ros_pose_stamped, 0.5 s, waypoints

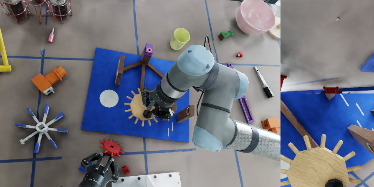R 333 2 129, -17 18 -97, -73 -69 0, 10. L 209 141 33, 71 -42 -57, 51 86 -1, 22. Camera 152 199 850, 32 -22 -92, -8 -98 20
right_pose: {position: {x: 0.3329, y: 0.0024, z: 0.1292}, orientation: {x: -0.911, y: 0.394, z: 0.115, w: 0.047}}
right_gripper: {position: 0.0099}
left_pose: {position: {x: 0.2088, y: 0.1408, z: 0.0331}, orientation: {x: 0.230, y: 0.855, z: -0.126, w: 0.448}}
left_gripper: {position: 0.0224}

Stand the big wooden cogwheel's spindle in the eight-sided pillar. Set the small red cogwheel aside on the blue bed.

right_pose: {position: {x: 0.3327, y: 0.0018, z: 0.1095}, orientation: {x: -0.911, y: 0.394, z: 0.115, w: 0.047}}
right_gripper: {position: 0.0003}
left_pose: {position: {x: 0.2089, y: 0.1412, z: 0.0332}, orientation: {x: 0.231, y: 0.855, z: -0.126, w: 0.448}}
left_gripper: {position: 0.0003}
